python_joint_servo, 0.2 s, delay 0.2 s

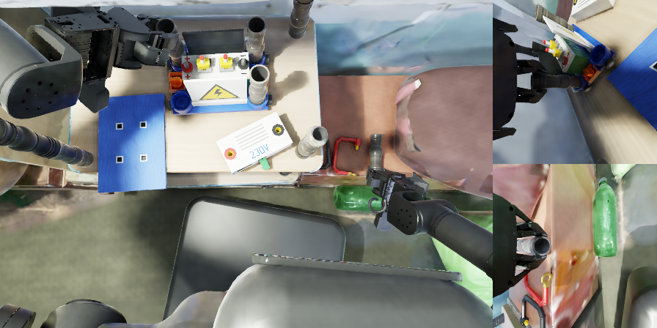R joints -12 -49 73 -70 100 0 19, 324 -365 -300, 50 -2 -87, 3 100 0, 37. L joints -132 62 -152 -114 -79 -17 -2, 513 231 157, 57 -45 -69, 61 79 -1, 37. Camera 168 55 730, 16 1 -99, 5 -100 0
right.servo_j([-0.210, -0.849, 1.273, -1.218, 1.737, -0.002, 0.340])
right.gripper.move(0.037)
left.servo_j([-2.309, 1.077, -2.645, -1.995, -1.373, -0.289, -0.031])
left.gripper.move(0.037)

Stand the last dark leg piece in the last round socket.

right.gripper.move(0.026)
left.servo_j([-2.289, 1.073, -2.648, -1.992, -1.380, -0.271, -0.037])
left.gripper.move(0.026)
